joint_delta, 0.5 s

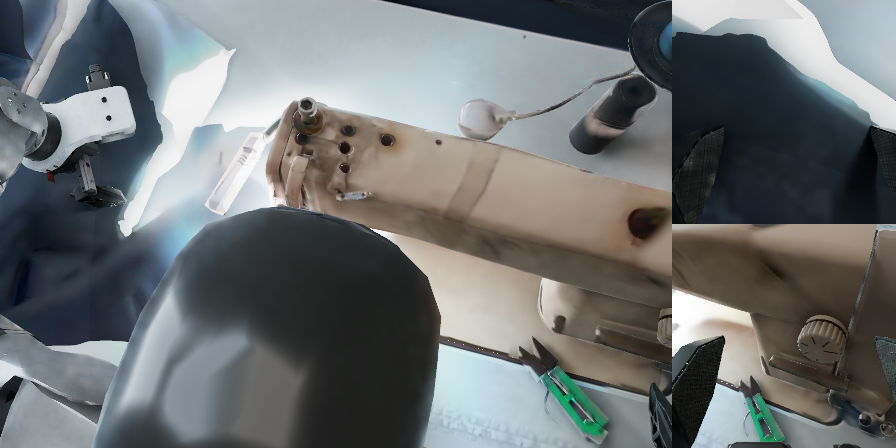R joints 23 -20 -69 -36 31 42 74, 162 -280 194, 88 37 -28, 38 -93 -5, 82. L joints -37 71 -36 31 -17 12 -60, 290 307 37, 28 -26 -92, -83 -55 -9, 82. Camera -6 -28 763, 37 10 -92, 26 -97 0

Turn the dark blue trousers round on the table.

L504490493521506486497501
